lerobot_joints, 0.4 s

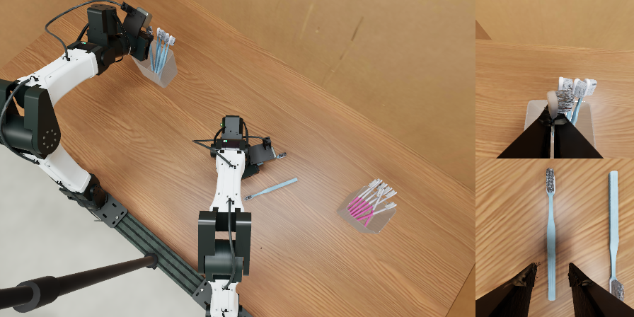R joints 37 123 86 -47 20 68, 374 -48 40, 28 -21 -93, -55 -83 2, 35. L joints 26 104 69 -6 16 14, 471 420 162, 78 6 -62, 7 -100 -1, 5. Camera 170 -147 946, 21 15 -97, 62 -79 1
{"right_j1.pos": 36.8, "right_j2.pos": 123.2, "right_j3.pos": 86.4, "right_j4.pos": -47.2, "right_j5.pos": 19.6, "right_j6.pos": 68.2, "right_grip.pos": 36, "left_j1.pos": 25.6, "left_j2.pos": 103.9, "left_j3.pos": 69.4, "left_j4.pos": -6.0, "left_j5.pos": 16.1, "left_j6.pos": 13.8, "left_grip.pos": 5}

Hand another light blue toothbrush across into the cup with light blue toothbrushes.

{"right_j1.pos": 36.8, "right_j2.pos": 123.3, "right_j3.pos": 86.9, "right_j4.pos": -47.4, "right_j5.pos": 19.9, "right_j6.pos": 68.5, "right_grip.pos": 37, "left_j1.pos": 25.5, "left_j2.pos": 105.8, "left_j3.pos": 68.7, "left_j4.pos": -5.6, "left_j5.pos": 15.8, "left_j6.pos": 13.3, "left_grip.pos": 0}
